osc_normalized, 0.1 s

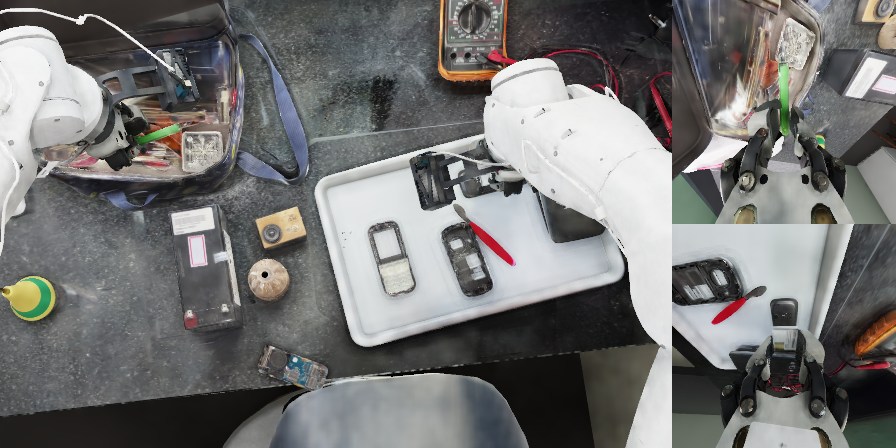R 443 -224 53, 0 1 -100, 99 13 0, 31. L 509 237 136, 5 -17 -98, -97 -25 0, 10. Camera 192 17 1148, 18 -2 -98, -11 -99 0

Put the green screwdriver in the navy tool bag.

[0.000, 0.000, 0.000, 0.000, 0.000, 0.000, 0.59, 0.011, 0.040, -0.059, -0.001, -0.002, 0.011, 0.94]
